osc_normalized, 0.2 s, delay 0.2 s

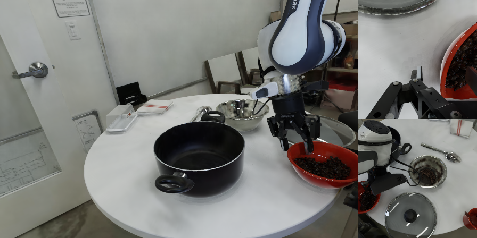R 355 -15 44, -30 8 -95, -92 24 31, 62. Camera 234 529 400, 66 -62 -42, -72 -69 -12

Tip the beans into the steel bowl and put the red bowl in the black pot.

[0.000, 0.000, -0.002, 0.000, 0.000, 0.000, -0.40]
